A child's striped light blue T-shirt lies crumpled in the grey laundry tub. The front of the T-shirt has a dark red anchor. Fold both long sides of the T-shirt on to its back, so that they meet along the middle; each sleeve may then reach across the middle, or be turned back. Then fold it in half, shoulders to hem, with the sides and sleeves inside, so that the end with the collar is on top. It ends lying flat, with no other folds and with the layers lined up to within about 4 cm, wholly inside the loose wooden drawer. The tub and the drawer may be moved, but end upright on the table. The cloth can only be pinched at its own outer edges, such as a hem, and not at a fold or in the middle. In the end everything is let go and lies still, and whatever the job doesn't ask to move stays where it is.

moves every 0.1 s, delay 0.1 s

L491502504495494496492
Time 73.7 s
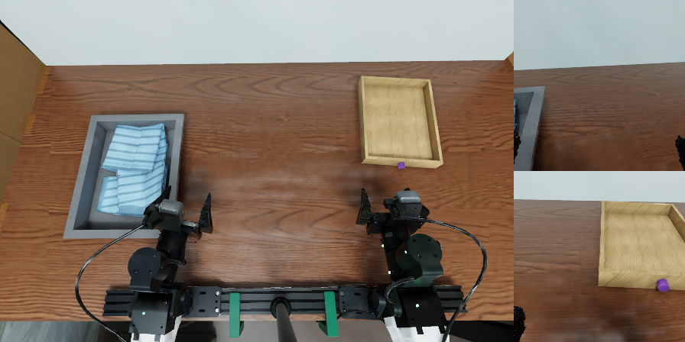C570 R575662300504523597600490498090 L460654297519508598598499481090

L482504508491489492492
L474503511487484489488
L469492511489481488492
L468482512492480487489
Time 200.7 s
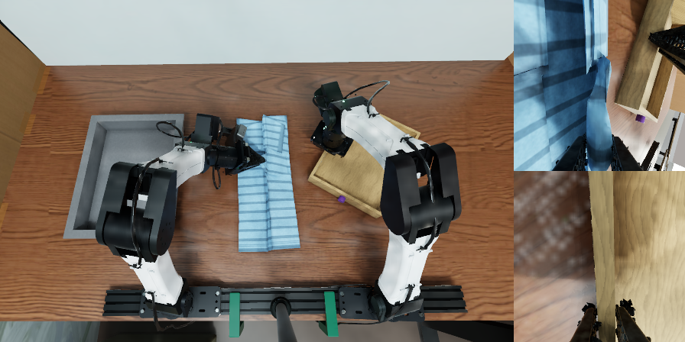C570 R551694341509598516586500449008 L502685327583555512554416504012

R501498500502503497493
R501497500502503497493
R501498500502503497493
R501497500502503497493
R501498500502503497493
R501498500502503497493
R501498500502503497493
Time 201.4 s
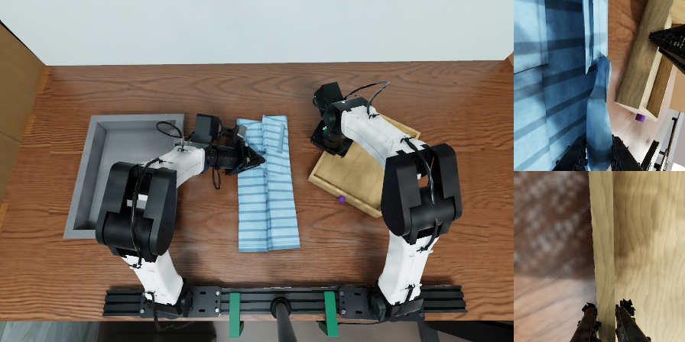C570 R551694341509598517586501449008 L502685326583554511554416504012

R501498500502503498493
R501498500501502498493
R501498500501502498493
R500498501
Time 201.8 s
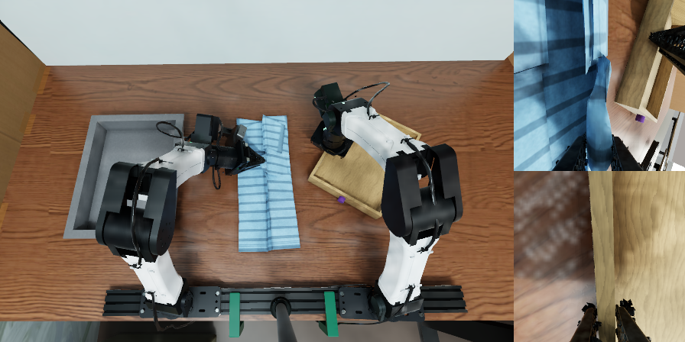C570 R551694340510598517585500448008 L502685326583554511554416504012

R500498501
R500498501
R500498501
R500498501
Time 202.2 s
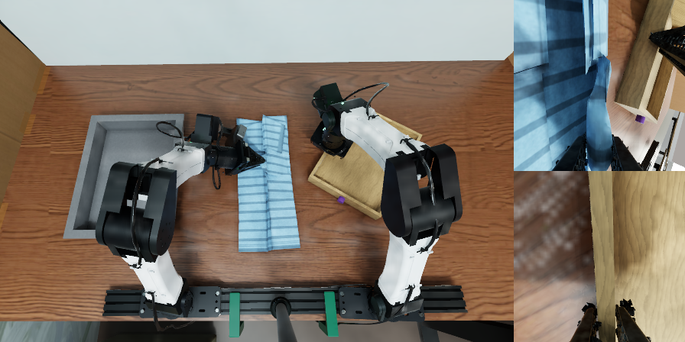C570 R552694340511598517585500447008 L502685326583554511554416504012

R499498502
R499498502
R500498502
R501498502
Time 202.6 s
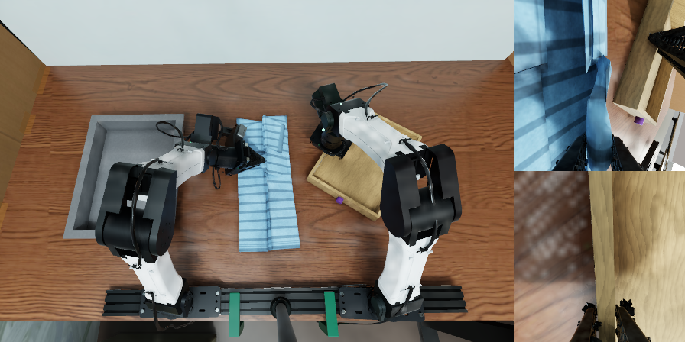C570 R551694340512598517584500445008 L502685326583554512554416504012

R502498502
R502498502
R502498502501499500537 L500500500500500500525
R502498502501499500537 L500500500500500500525
R500498502500499501523 L500500500500500500518
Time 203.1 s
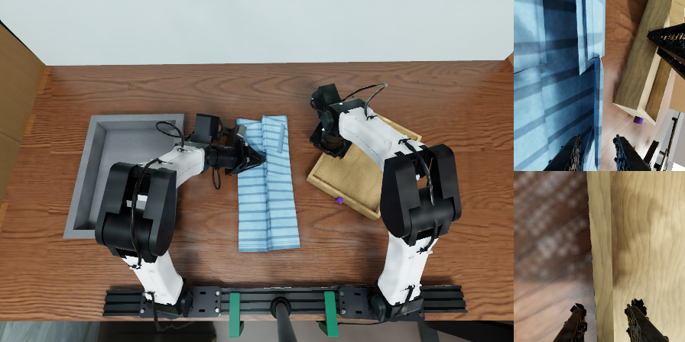C570 R552694340513597518584498446032 L502684326583554512554416504026

R497499501
R496499501
R496499501
R496493500499492502500 L497490500503506503500
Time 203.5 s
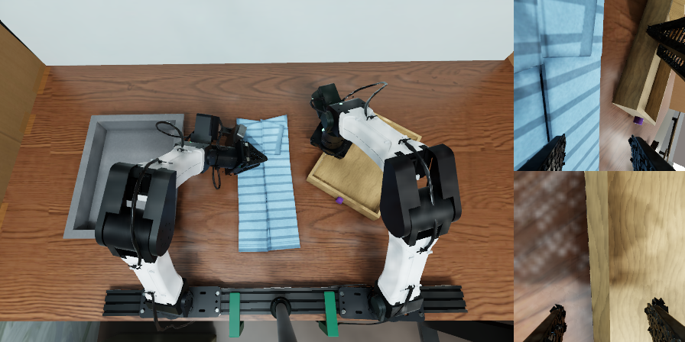C570 R552694340514597518585498447043 L502684326583554512554416504035

R496487500497484502500 L494479500506512507500
R496480501497477501500 L493467505515518509500
R497476503498474502500 L494460510524521508500
R497474503498473502500 L494469500526523509505
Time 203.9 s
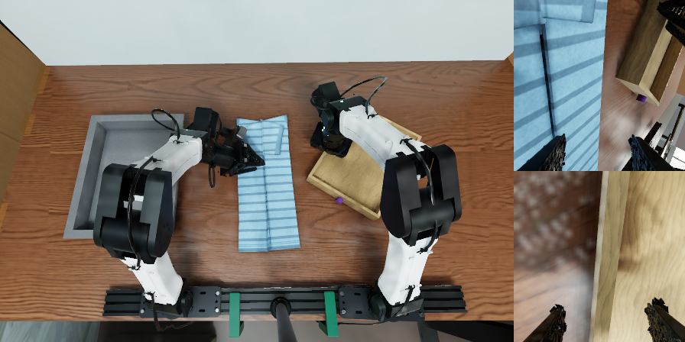C570 R551691339512598516592495460043 L500680322580560499560420503035

R496475503498472502500 L495479491524524510505
R493477504498471502500 L496489484522524511500
R490479504498471502500 L498494481522524511500
R487480504498471502496 L500497478521525511500
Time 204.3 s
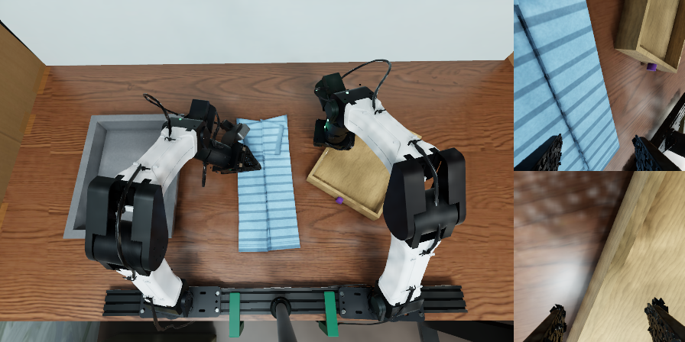C570 R550685340508599514599494487043 L497673316573568493566428478040

R485483504498471502495 L500501472517525512500
R482488503498471502500 L499505469515524512500
R480492502497471502500 L498507468514524513500
R477497500496470502500 L498507468514524513505
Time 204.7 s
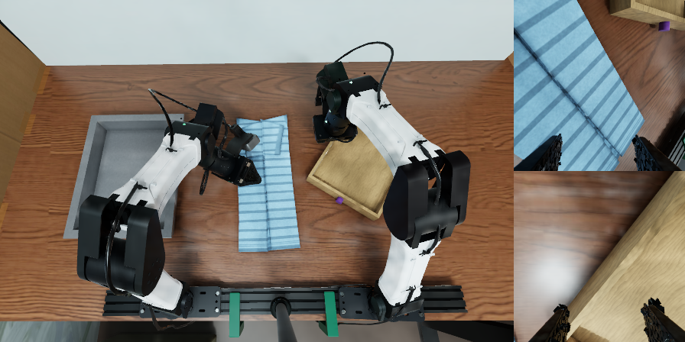C570 R548678342503599515599495514039 L497672307563577490564441452040

R474501500496469502500 L497506469514524513505
R474506499495469501500 L497506469513523513500
R475509498494469501500 L496507468512523513500
R475508499494470501500 L496507468512523513500
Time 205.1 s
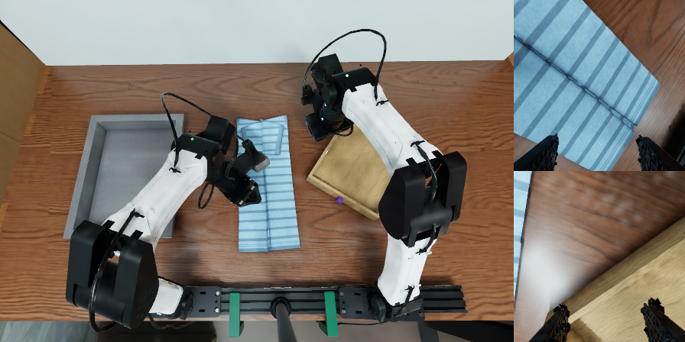C570 R543674343499599515591495542039 L496672296551585487557455431044

R475507499495470502500 L495507469512522513500
R474507500495470502500 L495508469512522514500
R474508499495469502500 L495510469512522514500
R474509499496469502500 L494514471512522514500
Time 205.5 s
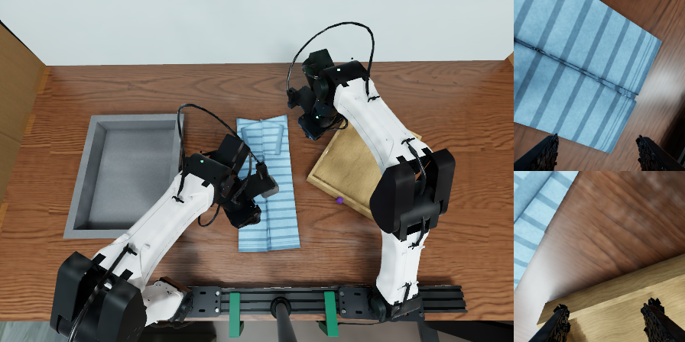C570 R537673344495599512575496566039 L496673284537592488543471415044

R474511498496469502500 L493517472511521515500
R474512498496470503500 L494521475511520515500
R473513498496470503500 L495524479512520514500
R474515497495470503500 L496526483513520514500
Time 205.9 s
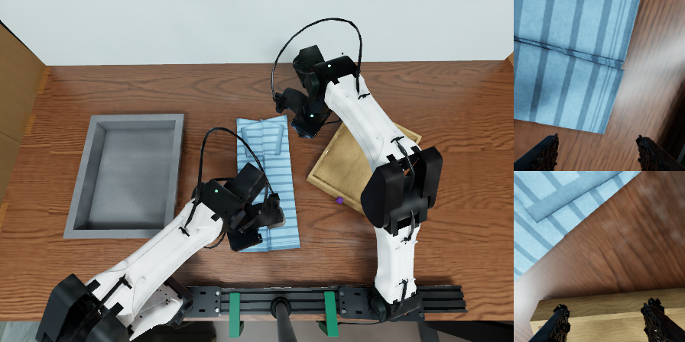C570 R531672345492599510553496585039 L494677273522597490526484405044

R474517497495469503500 L495527484513520514500
R474519497496469503500 L496519492510514510500
R475521496496469503500 L496510500507507506500
R477523495496470503500 L499503505505503503500
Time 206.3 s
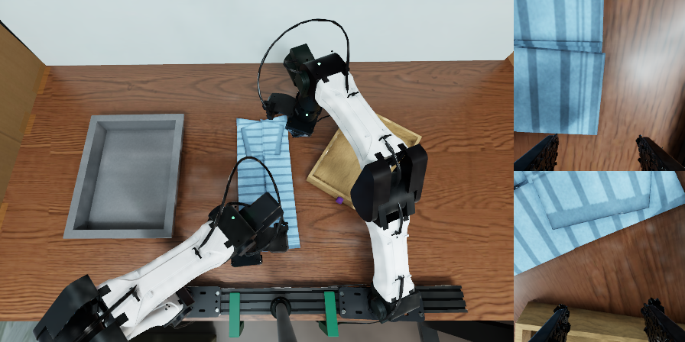C570 R525673346488599506526497596039 L493684267510599496509495401044

R478525496497470504500 L501502504503503502500
R480525495497471504500 L502503503502503502500
R480524496497474504500 L502503502502503501500
R481522497497477504500 L502502502
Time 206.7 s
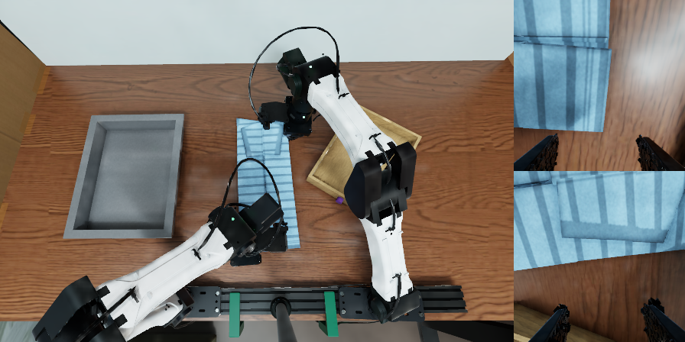C570 R521677346486599503499497600039 L493684268509600499508498400044

R484519496497484503500 L500503501
R486518495497486503500 L500503500
R486518496497486503500 L500502500
R485520496497485503500
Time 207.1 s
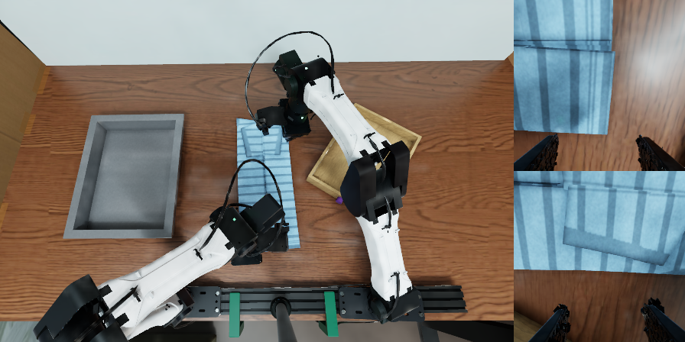C570 R519679346485599501483496598039 L493685268508600500506499400044

R484522496496485503500
R485520495496488503500
R488517495496492503500
R490514494496496503500
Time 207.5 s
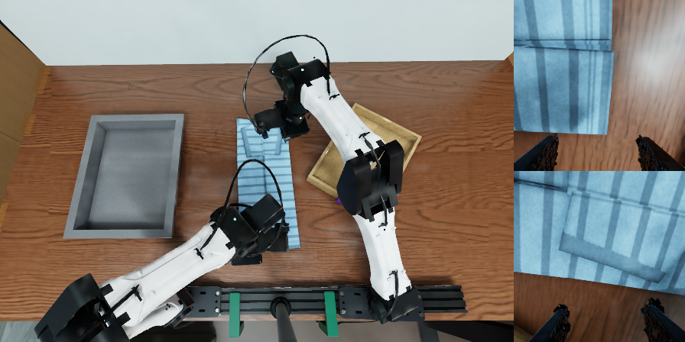C570 R517681346484599500471495596039 L493685268508600500506499400044

R491513494496497502500
R491514494495498502500
R491514493495498502500
R493512494496499502500
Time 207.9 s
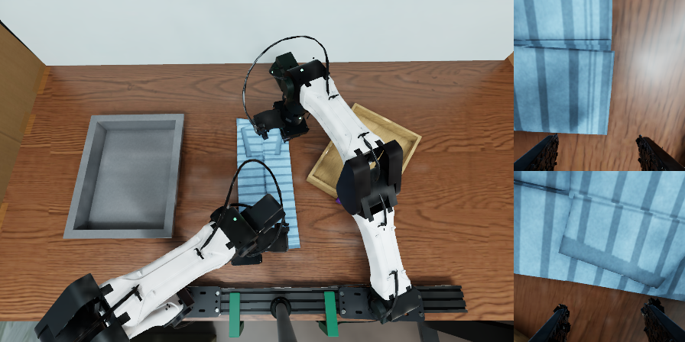C570 R517682346483598499469496595039 L493685268508600500506499400044

R495508495497499501500
R498504497
R500504498
R501503499
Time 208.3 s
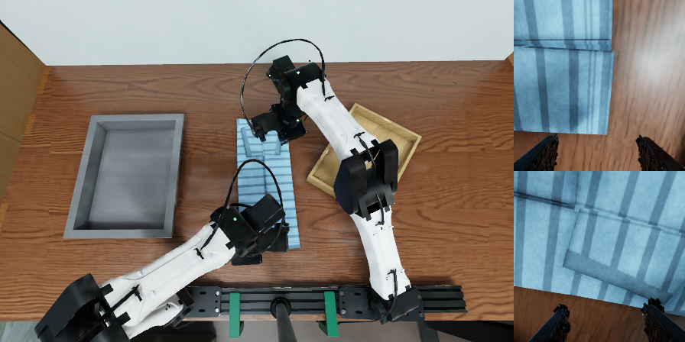C570 R515684345481598496468498595039 L493685268508600500506499400044

hold
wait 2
L504508498500502500500
L508515497500505500500
L505515495499505501500
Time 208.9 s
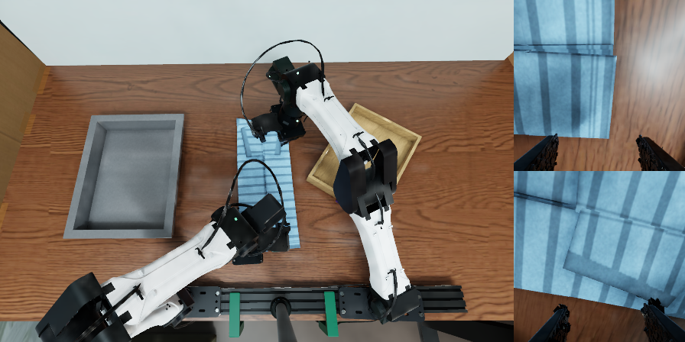C570 R515685345481598496468498595039 L494686269509600500505500400044

L499515494498504502500
L499515496
L498512496
L496512495
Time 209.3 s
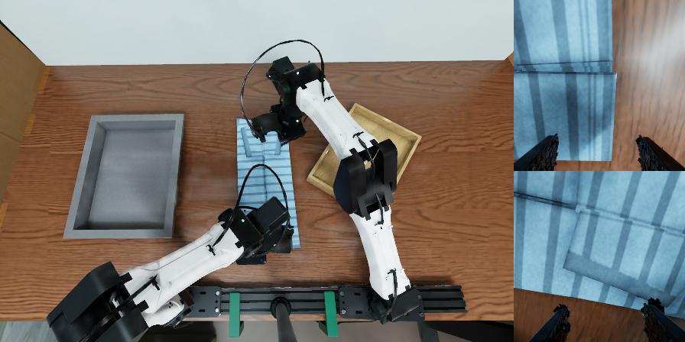C570 R515685345481598496468498595039 L496690268509600500502500400044

L497511496
L497512496
L495511494
L494510494
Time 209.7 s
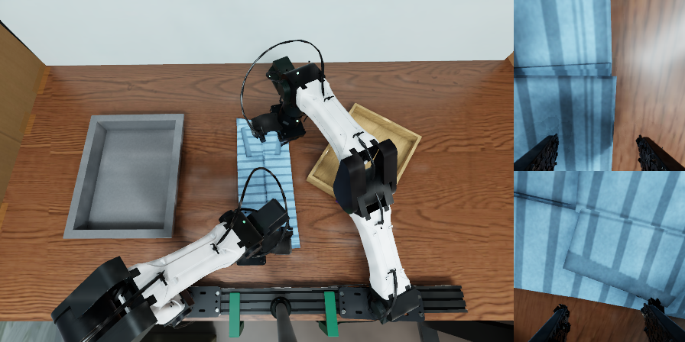C570 R515685345481598496468498595039 L495693268509600500501500400044

L494510494
L495509495
L496507495
L497504496
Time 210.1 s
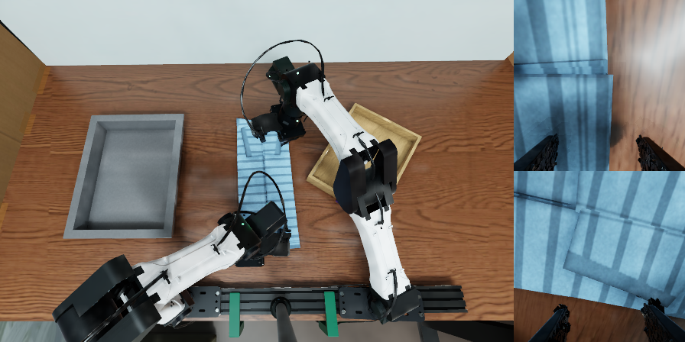C570 R515685345481598496468498595039 L494696267508600500501500400044

L498503496499500501460
L498502497499500501460
L498502497499500501480
L498502497500500500489
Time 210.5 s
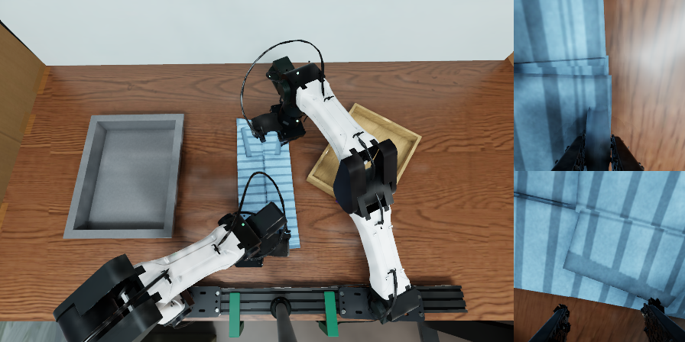C570 R515685345481598496468498595039 L494696267508600499501499400012

L498502498500500500489
L498501498500500500489
L498501498
L498501498
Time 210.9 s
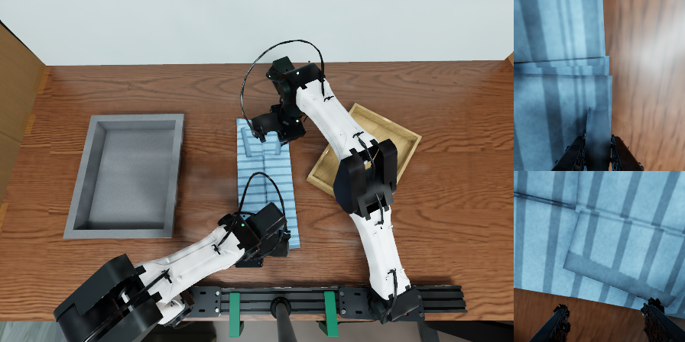C570 R515685345481598496468498595039 L494696267508600500501500400012

L498501498
L498501498
L498501498
L498501498
L499501498
L499501498
L498486498
L499471498
L502455500
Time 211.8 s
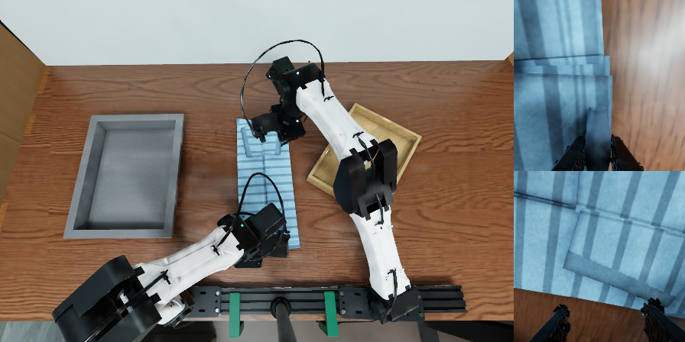C570 R515685345481598496468498595039 L492695265506600498501498400012

L513443508504500495490
L516433508506500494490
L515429505507500495490
L514424505513499494490
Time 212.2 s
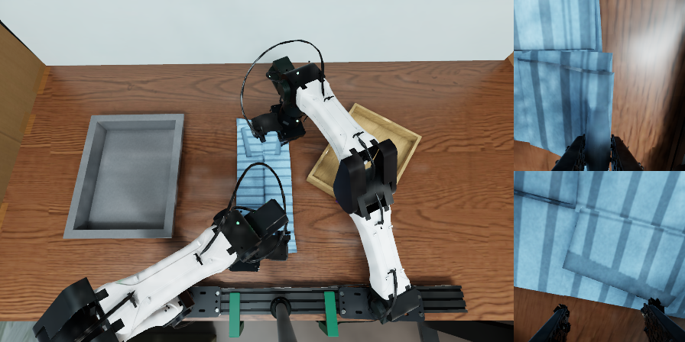C570 R515685345481598496468498595039 L492679264503600496499496400012

L513421504519498494490
L510419504523497495490
L508419505525496495490
L506423506527495496490
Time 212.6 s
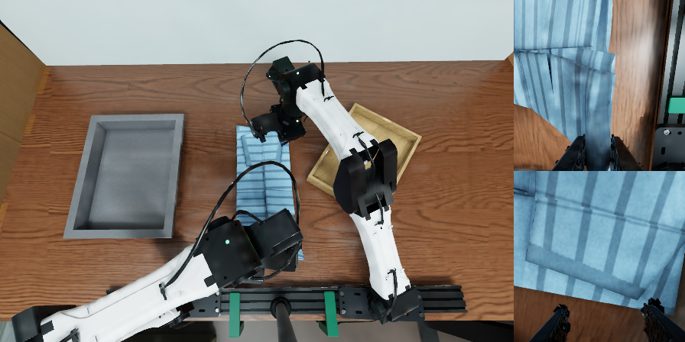C570 R515685345481598496468498595039 L495656261505599510495511401012

L505426507529494495490
L503448510522493495490
L502470513515492495490
L499485512509493497490
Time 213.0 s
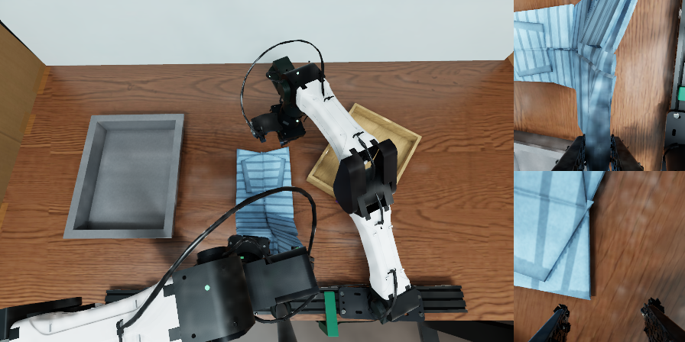C570 R515685345481598496468498595039 L497638260507595531494531405012

L499488508506495498490
L499489507505497498490
L499489506504497498490
L500491505503498498490
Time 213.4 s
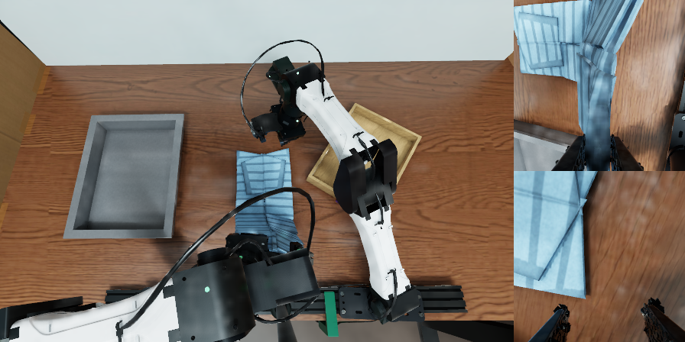C570 R515685345481598496468498595039 L497637261506593535498535407012

L500494503
L500497501
hold
hold
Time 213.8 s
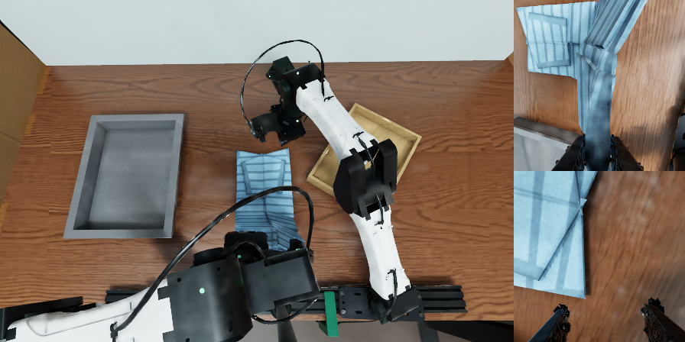C570 R515685345481598496468498595039 L497635262507592538500538407012

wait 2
R500507495500501500500
R501514490500502500500
R502517485
R500507486502503501500
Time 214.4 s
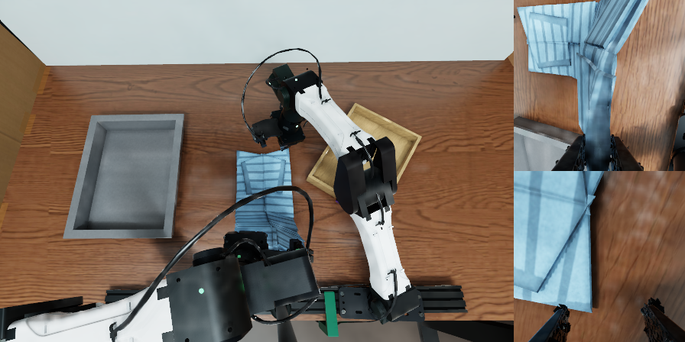C570 R516692343483598493468501595039 L497635262507592538500538407012

R497493493504503502500
R496490497504502502500
R495493501504502502500
R496493500503501501500
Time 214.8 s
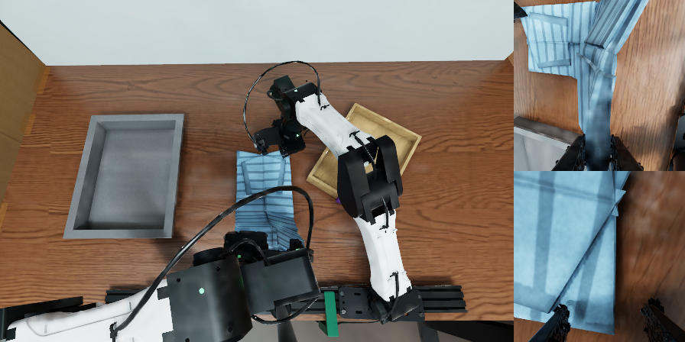C570 R517696340483598494470501595039 L497635262507592538500538407012

R497495499
R497497499
R497499498
R498502496
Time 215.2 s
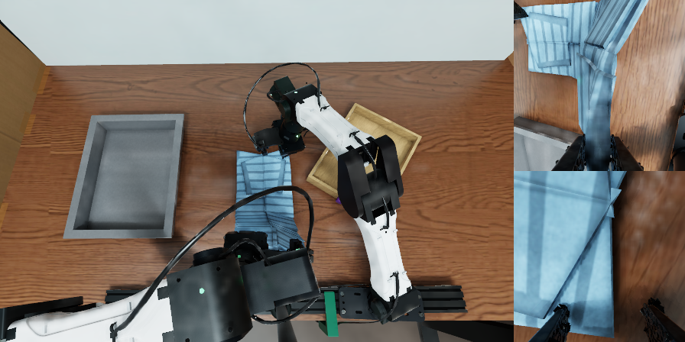C570 R516697341482598495470499595039 L497635262507592538500538407012

R499504494
R500507493
R500508492
R500508492
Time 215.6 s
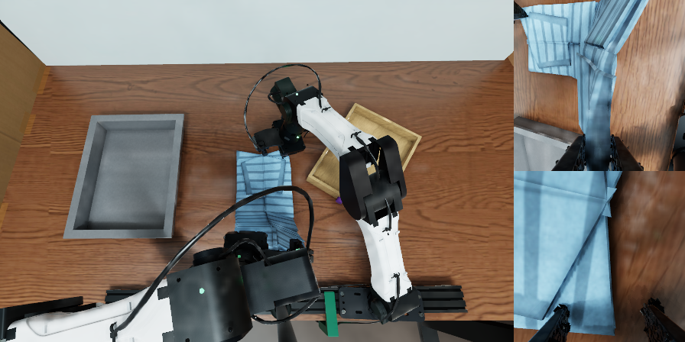C570 R516697341481598497470497595039 L497635262507592538500538407012

R500508492
R500508493498501499461
R500508493498501499460
R500509493498501499486
